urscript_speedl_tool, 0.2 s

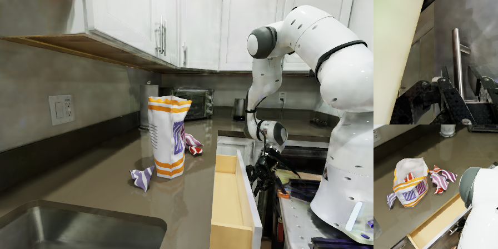R 284 428 689, -57 60 -57, -79 -60 15, 31. Camera 309, 0 21 98, 100 -2 0

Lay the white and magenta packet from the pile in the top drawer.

speedl(in_tool([0.037, 0.072, -0.092, -0.01, -0.01, -0.01]), a=5)
rq_move(166)
